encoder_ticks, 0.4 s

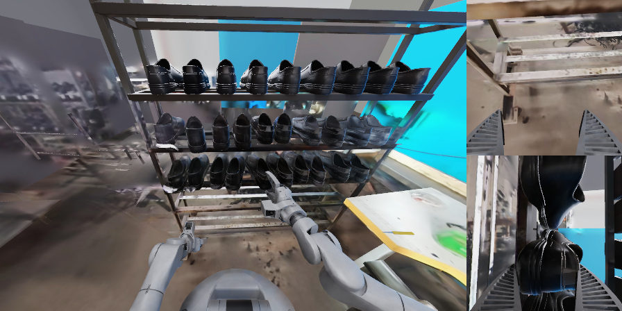R joints -66 -54 -36 -136 -59 -45 7, 539 -148 83, 96 18 -21, 21 3 98, 91. L joints 68 1 0 -103 0 54 0, 438 234 -281, 52 0 -86, -1 -100 -1, 119. Base. Camera 44 25 559, 84 0 -54, 0 -100 1
1297,1438,1638,496,1378,1537,2131,91,2820,2056,2048,880,2049,2657,2043,119,0,0,2048

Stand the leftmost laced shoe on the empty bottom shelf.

1296,1436,1641,494,1374,1535,2131,50,2820,2056,2048,880,2049,2657,2043,119,0,0,2048
